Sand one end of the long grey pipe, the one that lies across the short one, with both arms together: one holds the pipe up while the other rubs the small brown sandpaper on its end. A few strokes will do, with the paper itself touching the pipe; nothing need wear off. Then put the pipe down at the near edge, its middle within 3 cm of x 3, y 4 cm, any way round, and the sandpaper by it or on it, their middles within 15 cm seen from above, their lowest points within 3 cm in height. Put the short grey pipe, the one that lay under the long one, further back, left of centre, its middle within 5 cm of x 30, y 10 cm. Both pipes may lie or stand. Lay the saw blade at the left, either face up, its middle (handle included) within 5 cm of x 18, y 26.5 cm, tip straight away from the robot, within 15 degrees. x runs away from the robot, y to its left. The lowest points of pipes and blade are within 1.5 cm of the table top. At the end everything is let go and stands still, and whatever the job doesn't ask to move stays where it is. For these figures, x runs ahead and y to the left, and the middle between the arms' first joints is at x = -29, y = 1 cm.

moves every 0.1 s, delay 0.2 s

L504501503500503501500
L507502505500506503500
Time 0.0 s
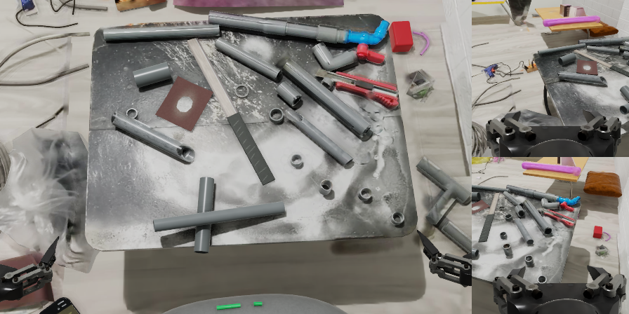C571 R580717302471559575594503534097e580679158 L419716297518558580597502477097e437682154

L514503511499511506500e458489503
L520504514499515508500e444487508
L525506514498518509493
L523507514498518509493
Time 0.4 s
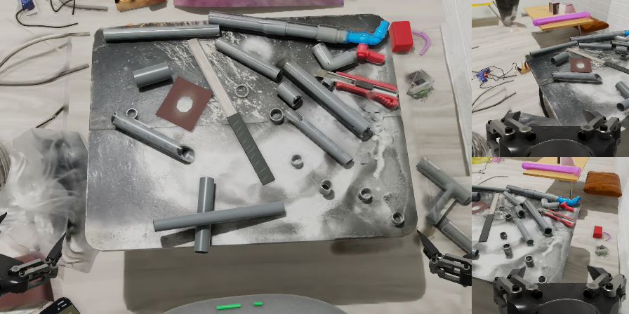C571 R580717302471559575594503534097e580679158 L423716301523559577594508466097e429681156

L523505517499518509491
L523506517499517510495
L524506516499518510494
L524505516499518509500
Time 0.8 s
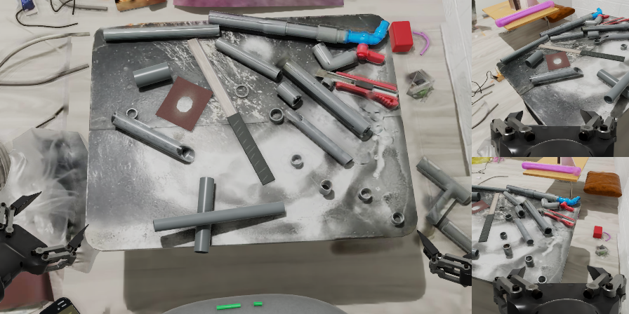C571 R580717302471559575594503534097e580679158 L433719308534566567578520441087e405678167

L522505516499518509495
L522506516499518509500e456484550
L522506517499517509494e458481554
L522506516499517510500
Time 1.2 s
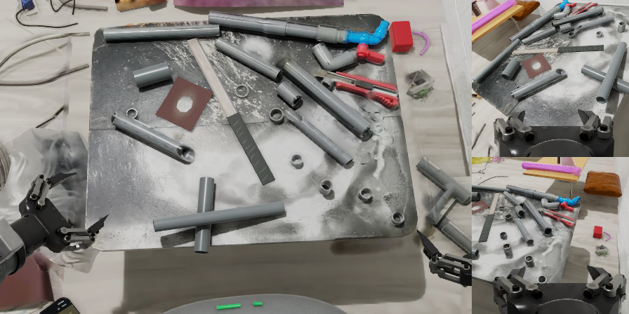C571 R580717302471559575594503534097e580679158 L443721314541571557557528423082e388675185

L522506516498517510494
L521506516498518510500
L519506517499517509495
L520506517499517509500
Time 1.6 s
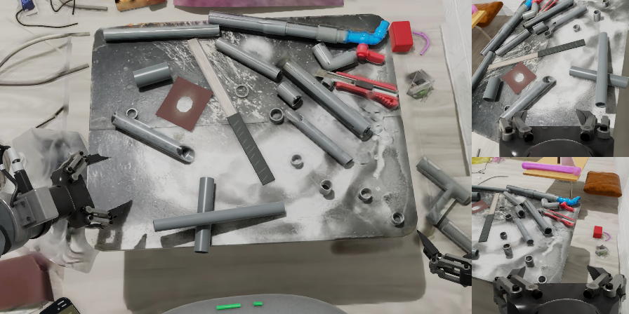C571 R580717302471559575594503534097e580679158 L452723320544578544532532411075e376670207

L521506517499517510494
L523505518499518509500
L524505517499518509494
L522505519499517509500
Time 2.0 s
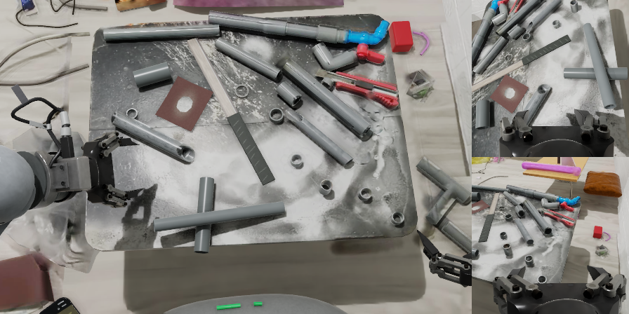C571 R580717302471559575594503534097e580679158 L461725326542585532504533406069e377671230

L523504518499517509495
L522505518499517509500
L523505518499517509494e518489552
L522505518498517509500e518483552
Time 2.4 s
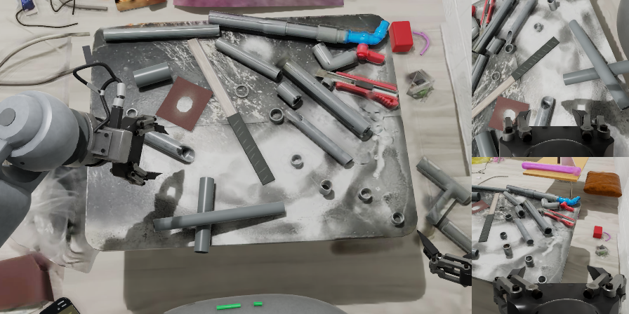C571 R580717302471559575594503534097e580679158 L470727333537591520476530408064e384674251

L520505518498517510494
L521507518499517510500
L521506518499517509495e527482543
L521505518499517509500e527476543
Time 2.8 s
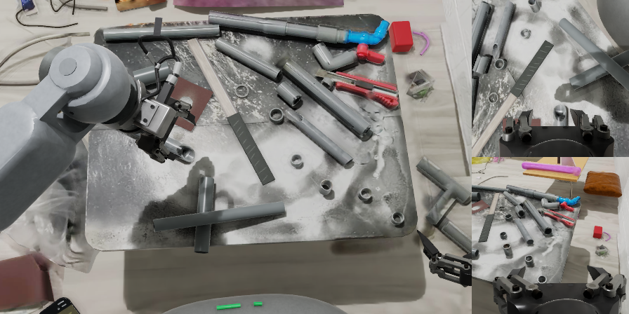C571 R580717302471559575594503534097e580679158 L479729339528595510450524417057e394669270

L519505520499516510494
L521506517498517510500
L519506517499517510494e534470536
L516506518499516510500
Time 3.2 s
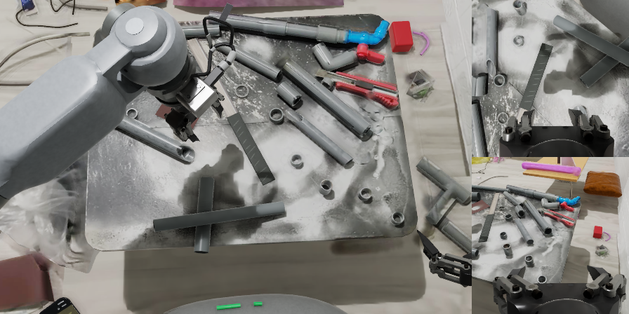C571 R580717302471559575594503534097e580679158 L488731346518598502428514432051e407662286

L513508515499516510495
L512509513499516510500
L507513510500510506500
L505515507500503502500e513486509
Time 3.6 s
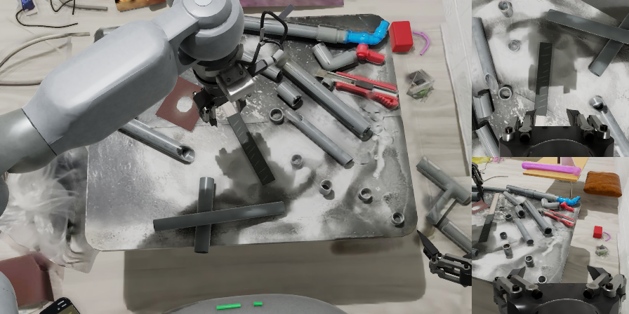C571 R580717302471559575594503534097e580679158 L494734351504600498412503452046e419653297

L500516504e507486506
L500511505
L502509503
L503508502e507488505
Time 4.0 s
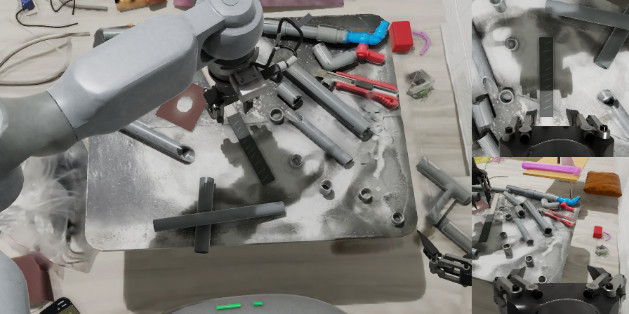C571 R580717302471559575594503534097e580679158 L496740353503600498411501454045e425648301

L502508501500501501500e507484506
L499505504
L501505503
L502505501
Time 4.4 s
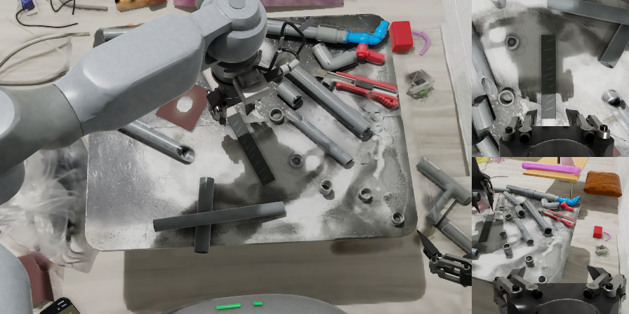C571 R580717302471559575594503534097e580679158 L497742354502600498411501455045e427645302

L502505500e506488504
L501504500e505487504
L498499503
L499499502
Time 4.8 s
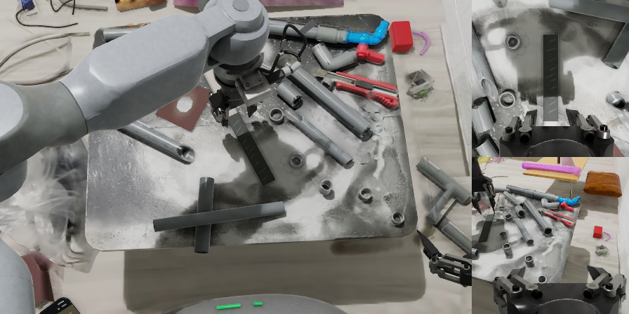C571 R580717302471559575594503534097e580679158 L498744354502600498411501455045e428643303

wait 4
L501502500
L501505501
L500507501
L499506500e504494502
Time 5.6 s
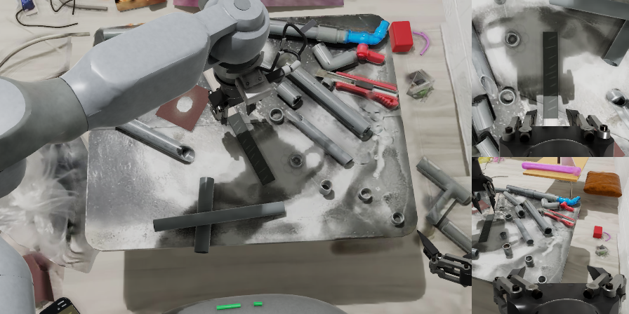C571 R580717302471559575594503534097e580679158 L498744355502600498411501455045e429641303

L499506499e504492502
L498505502
L499506501
L500507500
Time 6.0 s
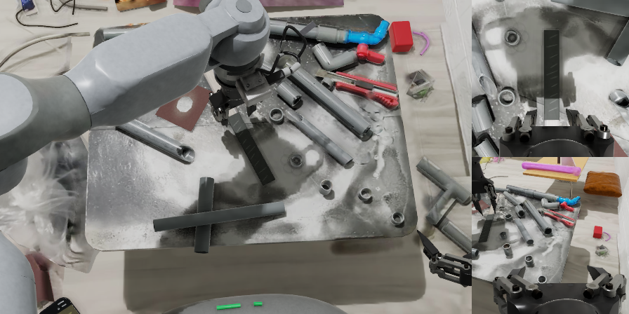C571 R580717302471559575594503534097e580679158 L497747355502600498411501455045e430641304

L500508499
L499506499
L499505499e503496501
L500506499e504496502
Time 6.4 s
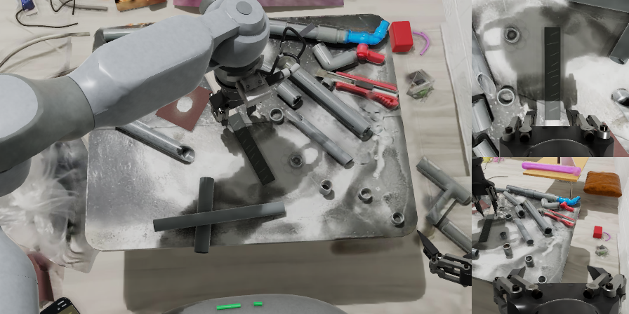C571 R580717302471559575594503534097e580679158 L497748356502600498411501454045e431641304

L499506500
L500500500
L500500500
hold
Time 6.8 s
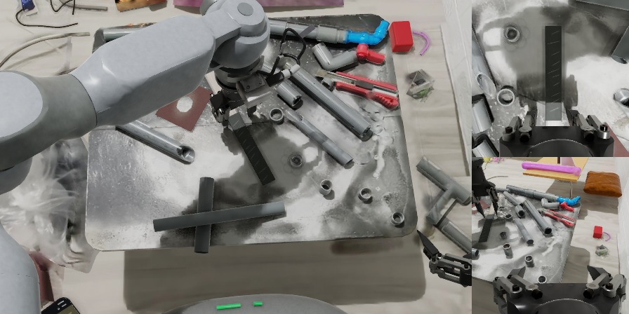C571 R580717302471559575594503534097e580679158 L498749356502600498411501455045e432640304

hold
L499501499500500500460
L499501499500500500460
L499501499500500500466
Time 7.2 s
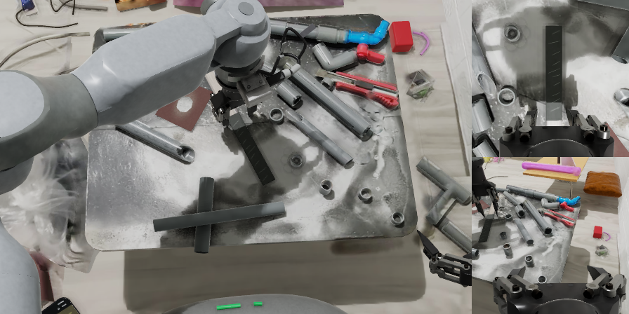C571 R580717302471559575594503534097e580679158 L498749356502600498411501455034e432640304

L499500500500500500476
L499500500500500500476
L499500500500500500476
L503499502
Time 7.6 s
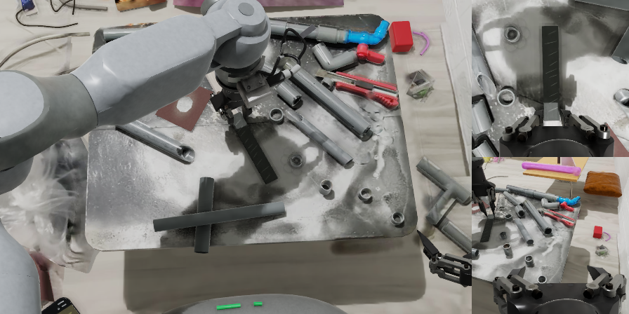C571 R580717302471559575594503534097e580679158 L498749356502600498411501455024e432640304

L506497504
L506482503
L504467501
L503450503
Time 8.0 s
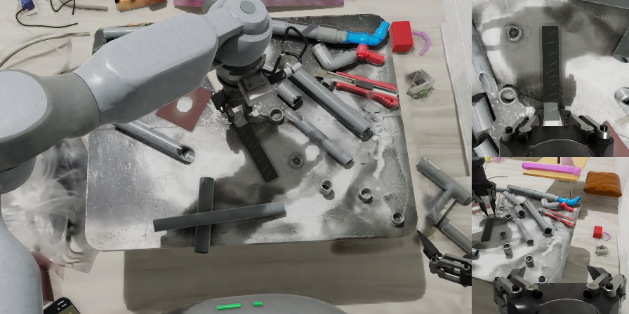C571 R580717302471559575594503534097e580679158 L498748356501600498411500455024e432639305

L502444502
L503464502
L503487501
L500501498
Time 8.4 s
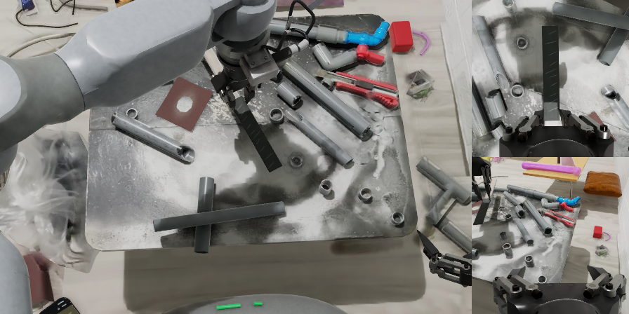C571 R580717302471559575594503534097e580679158 L499729357502600499411501455024e430631305

hold
hold
hold
hold
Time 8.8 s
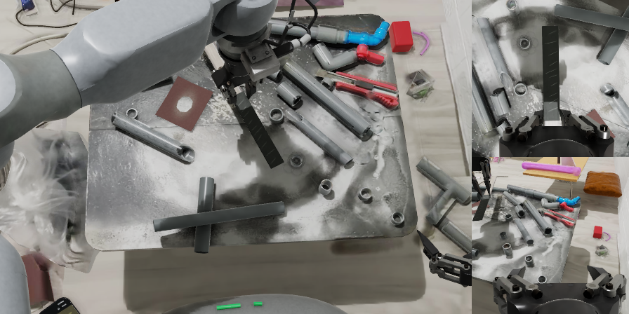C571 R580717302471559575594503534097e580679158 L499729357502600499411501455024e428630304

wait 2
L488499495500502500490
L476498491500504500490
L468497489500506500490
L469496488501507500490e471482490
L470497487501507500490e473480489
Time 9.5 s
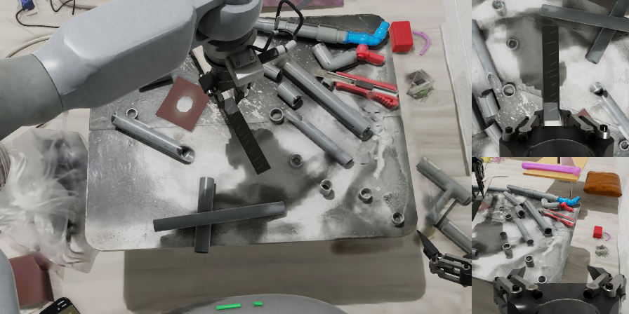C571 R580717302471559575594503534097e580679158 L491729354502600497409501459025e422628302

L468496487500507500490
L467497486500507500490
L468497488501506500490
L469496487500506500490
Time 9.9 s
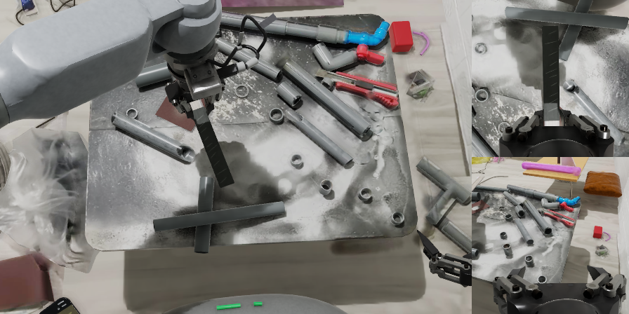C571 R580717302471559575594503534097e580679158 L477729348502600497406501467025e410623297

L469496487500507500490e476487484
L469496488501507500490e477486483
L468496488501506500490
L468497487500506500490
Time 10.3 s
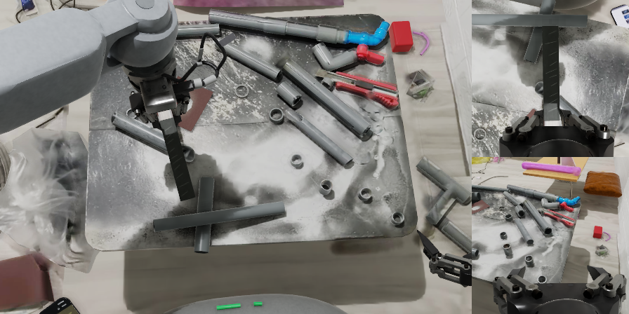C571 R580717302471559575594503534097e580679158 L464728343501600497403501476025e399620290

L468497488500506500490
L469497488500507500490
L468497487500507500490
L469497488500506500490
